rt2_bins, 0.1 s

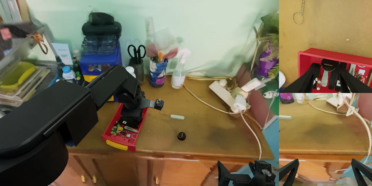R 437 -240 14, 92 -2 -39, -2 -100 0, 99. L 611 79 40, 12 -18 -98, -97 18 -15, 43. Camera 240 63 550, 69 2 -72, 2 -100 -1

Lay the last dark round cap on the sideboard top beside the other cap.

0 128 128 128 128 128 128 2 127 128 127 128 128 128 144
